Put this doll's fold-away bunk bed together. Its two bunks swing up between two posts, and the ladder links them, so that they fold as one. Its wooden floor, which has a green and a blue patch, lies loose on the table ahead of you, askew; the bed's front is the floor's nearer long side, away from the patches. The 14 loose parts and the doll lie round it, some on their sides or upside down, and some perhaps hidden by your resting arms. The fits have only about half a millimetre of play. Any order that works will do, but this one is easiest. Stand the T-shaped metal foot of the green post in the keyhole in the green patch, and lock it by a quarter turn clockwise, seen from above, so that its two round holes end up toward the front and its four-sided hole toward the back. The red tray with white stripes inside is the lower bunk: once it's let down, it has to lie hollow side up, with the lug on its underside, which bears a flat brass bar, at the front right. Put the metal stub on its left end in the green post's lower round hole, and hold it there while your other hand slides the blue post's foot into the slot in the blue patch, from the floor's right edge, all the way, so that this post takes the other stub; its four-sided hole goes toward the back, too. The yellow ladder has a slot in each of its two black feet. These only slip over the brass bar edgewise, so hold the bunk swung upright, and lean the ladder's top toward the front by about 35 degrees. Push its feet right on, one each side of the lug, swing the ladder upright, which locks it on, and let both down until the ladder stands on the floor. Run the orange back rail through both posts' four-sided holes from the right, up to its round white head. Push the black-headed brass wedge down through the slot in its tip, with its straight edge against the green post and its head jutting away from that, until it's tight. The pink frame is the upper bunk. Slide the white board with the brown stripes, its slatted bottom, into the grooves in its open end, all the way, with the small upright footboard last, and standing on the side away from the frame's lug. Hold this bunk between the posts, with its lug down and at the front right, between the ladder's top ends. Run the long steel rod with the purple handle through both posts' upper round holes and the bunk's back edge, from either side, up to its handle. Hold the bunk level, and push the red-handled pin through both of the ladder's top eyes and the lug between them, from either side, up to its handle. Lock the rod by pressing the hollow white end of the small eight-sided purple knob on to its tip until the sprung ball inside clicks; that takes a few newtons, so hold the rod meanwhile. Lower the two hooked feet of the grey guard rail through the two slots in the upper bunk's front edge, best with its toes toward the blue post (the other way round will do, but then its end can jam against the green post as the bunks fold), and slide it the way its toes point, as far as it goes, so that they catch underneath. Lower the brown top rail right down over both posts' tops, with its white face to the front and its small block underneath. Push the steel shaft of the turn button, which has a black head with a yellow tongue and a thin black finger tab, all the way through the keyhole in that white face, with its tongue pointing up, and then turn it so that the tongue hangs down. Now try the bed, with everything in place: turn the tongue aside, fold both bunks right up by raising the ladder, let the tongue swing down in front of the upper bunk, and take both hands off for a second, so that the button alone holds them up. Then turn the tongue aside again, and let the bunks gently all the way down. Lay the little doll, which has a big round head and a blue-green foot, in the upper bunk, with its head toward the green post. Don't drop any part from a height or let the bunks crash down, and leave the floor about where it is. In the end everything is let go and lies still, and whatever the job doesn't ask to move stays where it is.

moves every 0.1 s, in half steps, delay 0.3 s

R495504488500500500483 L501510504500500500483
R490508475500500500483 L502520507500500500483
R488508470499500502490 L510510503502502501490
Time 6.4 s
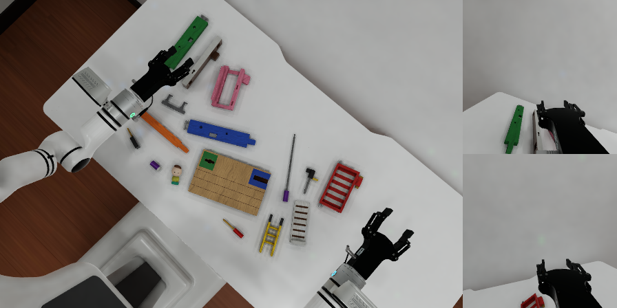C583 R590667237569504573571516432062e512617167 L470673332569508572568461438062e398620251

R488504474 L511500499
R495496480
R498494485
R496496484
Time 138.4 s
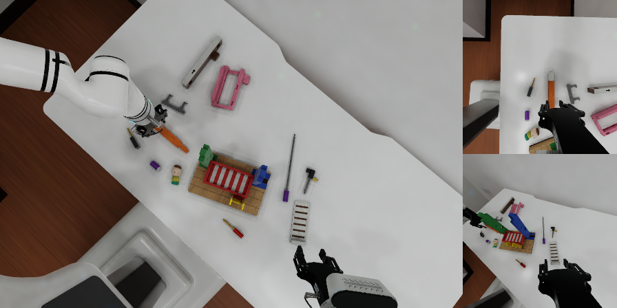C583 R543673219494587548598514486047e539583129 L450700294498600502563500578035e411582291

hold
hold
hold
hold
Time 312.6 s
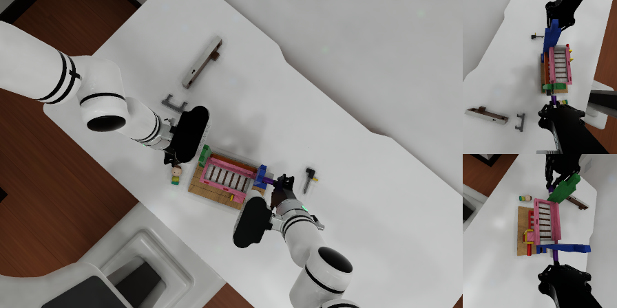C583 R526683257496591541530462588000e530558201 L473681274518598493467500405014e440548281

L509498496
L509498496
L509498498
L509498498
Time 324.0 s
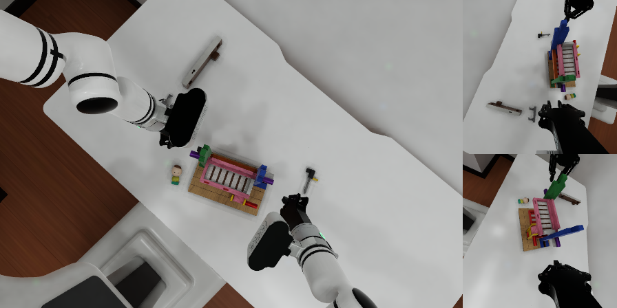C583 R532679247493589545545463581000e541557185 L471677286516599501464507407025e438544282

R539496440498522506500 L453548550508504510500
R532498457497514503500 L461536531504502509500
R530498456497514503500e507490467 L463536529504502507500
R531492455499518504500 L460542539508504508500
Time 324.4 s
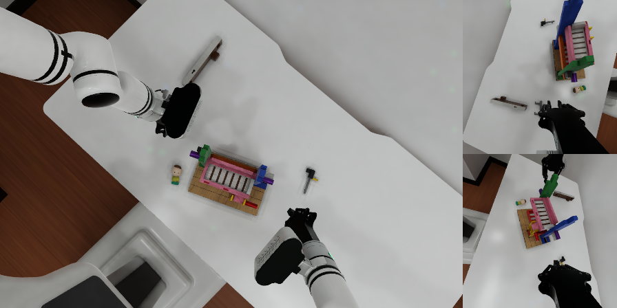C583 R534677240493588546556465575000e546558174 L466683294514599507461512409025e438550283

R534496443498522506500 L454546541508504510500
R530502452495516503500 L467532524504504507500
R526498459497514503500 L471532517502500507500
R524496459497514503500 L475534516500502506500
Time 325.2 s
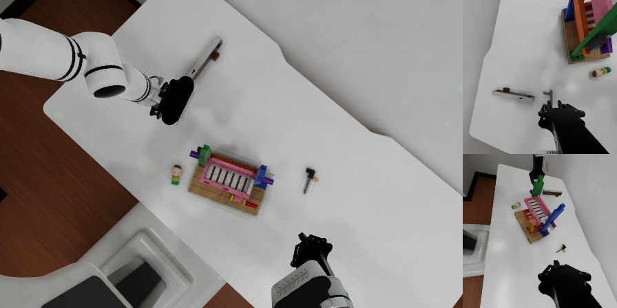C583 R539674227493587549572470562000e549555159 L459696308510598514456517412025e435563286

R518502472496506501500 L485520496
R519500476496506499500e500494485 L485520494
R519502476496508499500e500500477 L485520494
R520504472496504499500 L485520496
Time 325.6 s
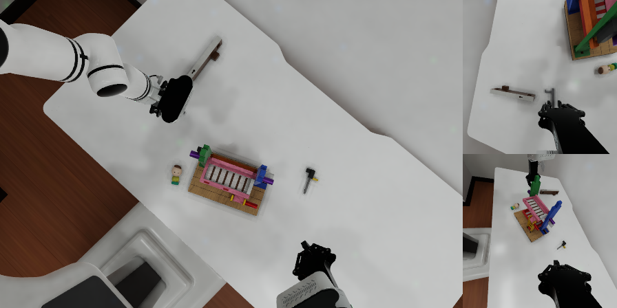C583 R540673223493586550576472559000e549554156 L458700310509598515456518412025e434567286

R519506474496506499500 L485516496
R520502487e499500487 L483510493
R515506483 L483506493
R515508483495500496500 L485504494
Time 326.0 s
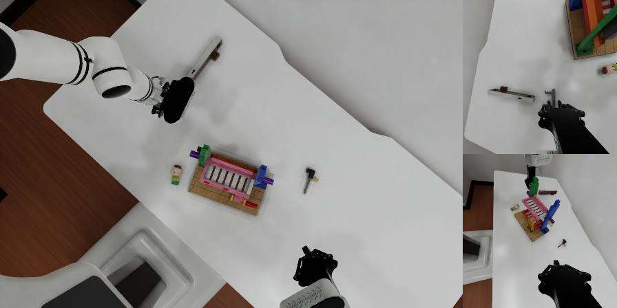C583 R541672221492586550579474556000e548553155 L459703310509598515456518412025e433570286

R514506485 L485504494
R516504488 L485504494
R511504491 L487504494
R506502493 L490502497
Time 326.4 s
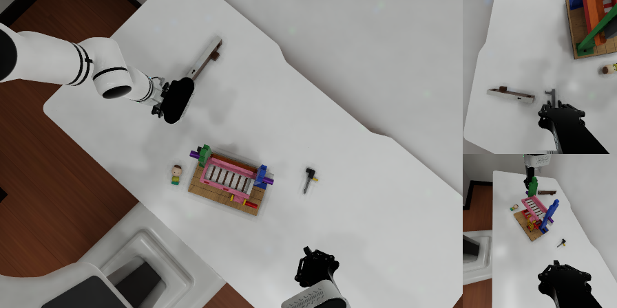C583 R541672221493586550579474556000e548553154 L458703310509598515456517412025e433571286

R504502495 L494502498
hold
hold
hold
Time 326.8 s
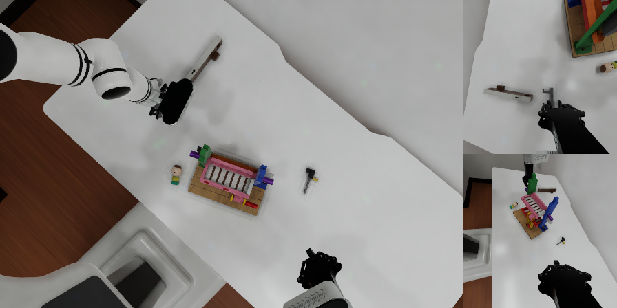C583 R543673220494587549579474556000e548552154 L457704310508599514456516412025e433571286

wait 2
L499510502
L499520504502500501500
L499516502
L502514501
L505514504
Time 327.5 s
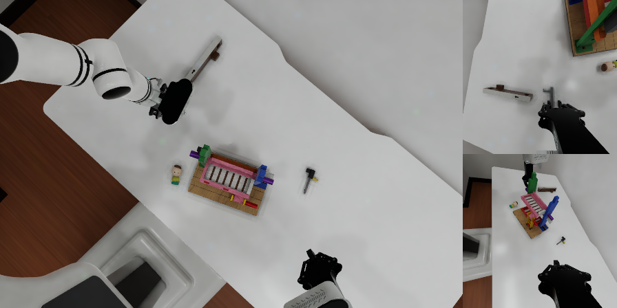C583 R543673219494587549579474556000e548552154 L456705310507599515456516412025e433573286

L504514501
L502512501
L504512501
L504510499
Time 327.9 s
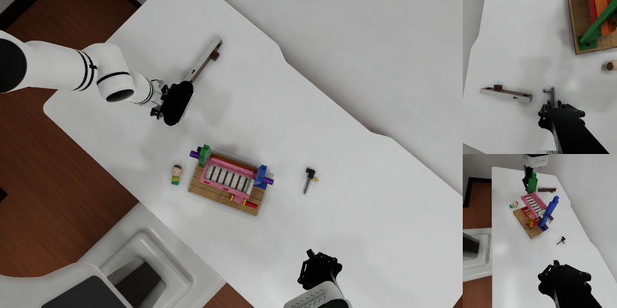C583 R543673219494587549579474556000e548552154 L456708311507599515456517412025e432576285

L502508499
L502504501500500500492
L502504499500500500492
L501504498500500500490
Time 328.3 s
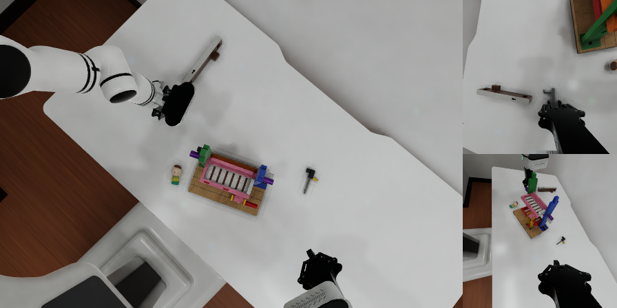C583 R543673219494587549579474556000e548552154 L456710311507599515456517412025e432579285

L502504501500500500494
L502502501500500500485
L502502499500500500487
L502502499500500500492
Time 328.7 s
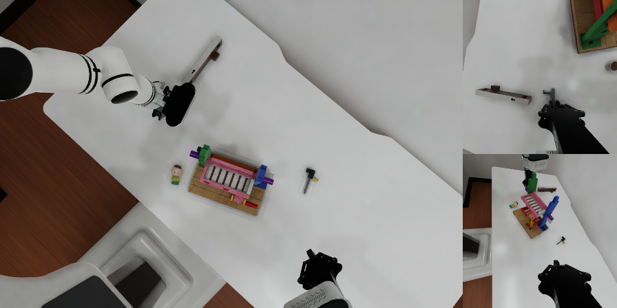C583 R543673219494587549579474556000e548552154 L456711311507599515456517412014e432580284

L502502499500500500492
L502502499498500499492
hold
hold
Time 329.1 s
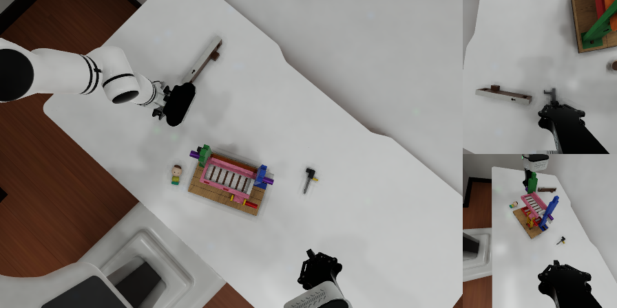C583 R543673219494587549579474556000e548552154 L456711311506599515456517412009e432580284

hold
hold
R492492512501508504514 L501478498
R485484525500516508506 L501454498
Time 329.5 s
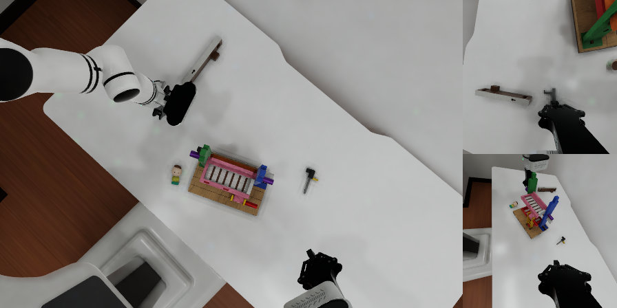C583 R543673219494587549579474556000e548552154 L457711311506599515456516412009e432579284

R478482529499518512500 L518434501499498496492
R479484525499516512500 L533426501498494493492
R481482526502514509500 L532434498496494493492
R479484525502514509505 L542442489492492492492
R480490513497514510505e501500504 L550448483488488491492
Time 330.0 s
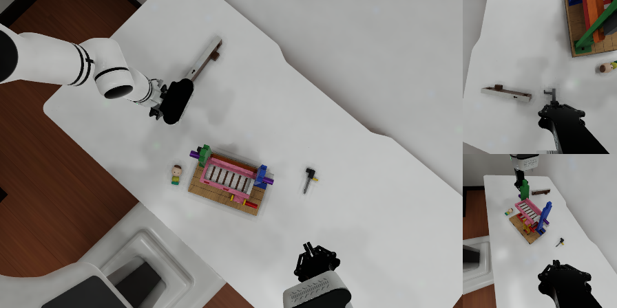C583 R541670224494587549586479547003e548552154 L457703309507599513457514411009e432571286

R481488518497514510505e499496512 L557450480486486490492
R485488519501506504500 L534468490491492494492
R482488520500508508500 L536468489490490491492
R480488521499514512500 L546462477485484488492
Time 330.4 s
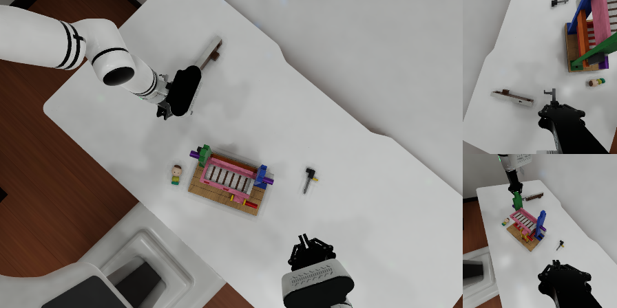C583 R537667228494587550592485536005e548552154 L465692305511599506465509407009e431562288

R480482528502514509500e501508502 L546464483487484488492
R476482527499516510500 L541466480485480488492
R474482528498518514500 L547460471481476485492
R479484525500510508500 L529474485488486491492
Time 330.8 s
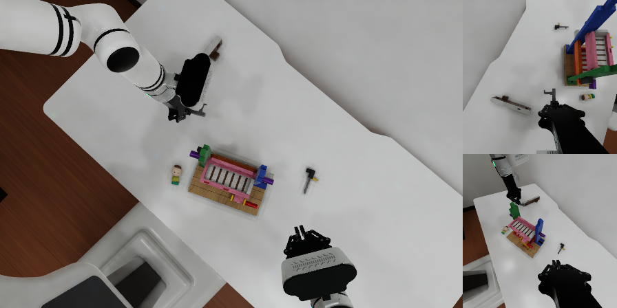C583 R535664233494586551596491528006e548552156 L474685300518598498474503404009e429560290

R479486523500510508506 L526476486488484491492e477500510
R473482530498518514506 L538468475481476485492
R469474539500520516505 L540464474478474482492
R469474539500520515500e499510518 L535466476478472484492
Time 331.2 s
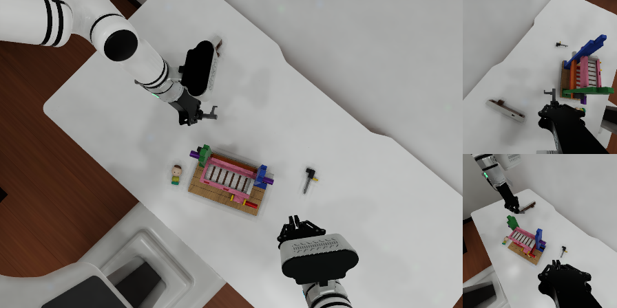C583 R531660238493586551599498517007e548552158 L481679296527596490487494401009e425558291

R469476537498522514500e499512520 L535466476479474484492
R468478535498520514500 L536468475478474484492
R467476537498520514505 L536468475475474485492
R469476537500520515505 L533470476475476485492
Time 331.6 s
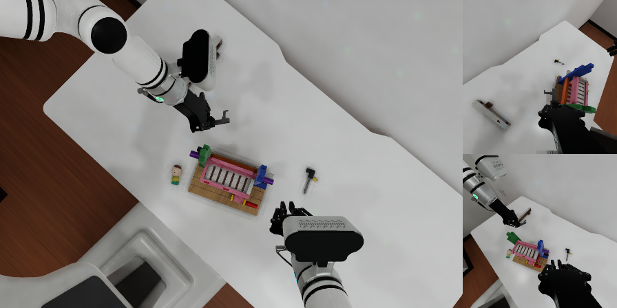C583 R527655246493586551600509500013e548553162 L489672289540590482503479402009e419559293

R469476539500520515505 L534470474474480482492
R472476536498520516500 L532472473474480481492
R469474539498518516500 L529476471472484480492
R471476540498520514500 L528478466473488478492
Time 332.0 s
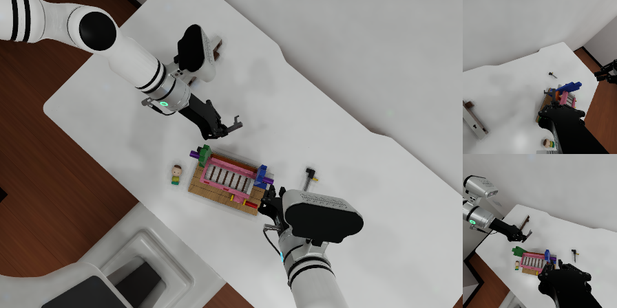C583 R521650253492585552597519483017e547554167 L497666283554580474516460410009e413563294

R471480540500520515500 L522484471475490477492
R474484534501516513500 L516490473479494478492
R479490525500512508500 L510496480484496483492
R482500520498506506505 L509494482486498484492
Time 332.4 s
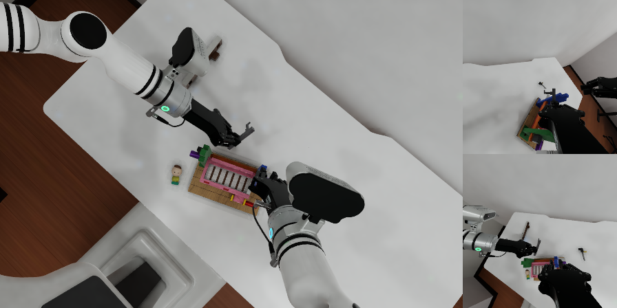C583 R516646261491585552590529468019e546554173 L504660277569564467516442420009e405572294

R487508519499502504505 L512492485486498484492
R489508516499504504500 L510494486487498486492
R491508512 L508494488491498487492
R493508511 L507494489492500490492
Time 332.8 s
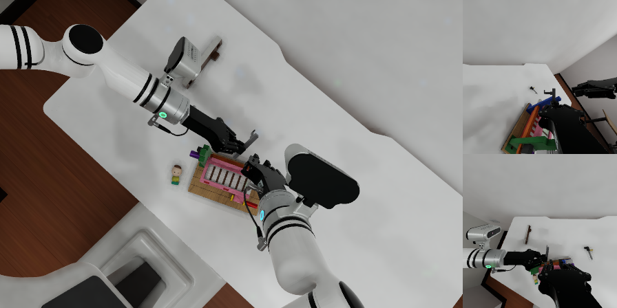C583 R513644266490585552585534461022e544555178 L506658273577550461508432427009e401583291

R495512509 L506496491494500492492
R496514507 L510492492494498490492
R495512505 L508494494494498490492
R495506503 L505498497495500495492
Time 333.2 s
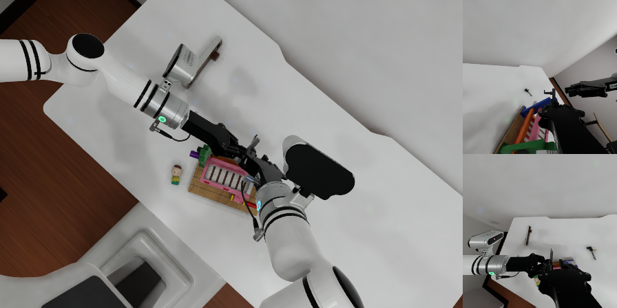C583 R512646269490585552584535459023e543557181 L507657270581542459503427432009e400590288

R496502501
L503496503
L504494501
L505494504
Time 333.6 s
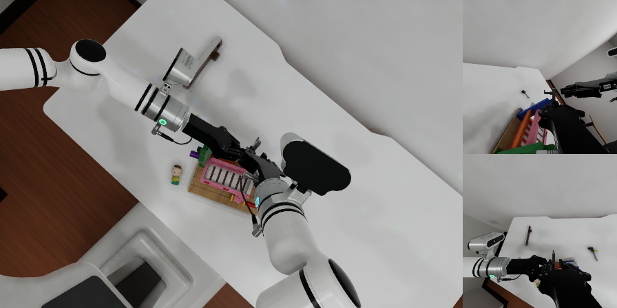C583 R511648270490585552584535459023e543558182 L508657269583537458500425434009e401593286

L503496503
hold
hold
hold
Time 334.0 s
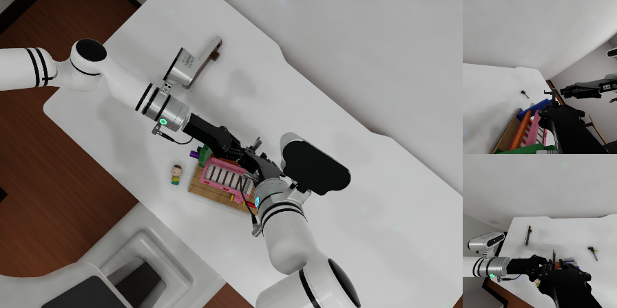C583 R511648270490585552584535459023e543558182 L508657269583536458499425434009e401593286

R498510506492510490500
R497518510484518481500
R489510511490506485500
R493510511495500495495
R504516507498500499495
